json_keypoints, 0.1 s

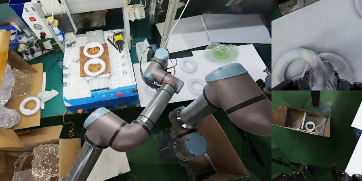R 29 -835 175, 0 -1 -100, 100 1 0, 52. L 480 -446 66, 2 -17 -99, -78 -62 9, 50. Camera 93 -1 1033, 36 -22 -91, -51 -86 0
{"right": {"points": [29.2, -834.4, 294.7, -6.8, -835.9, 174.7, 64.9, -834.9, 174.6]}, "left": {"points": [478.3, -425.5, 184.1, 453.4, -467.6, 69.2, 507.6, -424.2, 62.7]}}

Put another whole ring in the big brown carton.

{"right": {"points": [29.2, -834.2, 294.5, -7.0, -835.7, 174.6, 65.1, -834.8, 174.5]}, "left": {"points": [478.1, -425.8, 180.8, 469.4, -454.4, 63.7, 491.7, -436.2, 61.2]}}
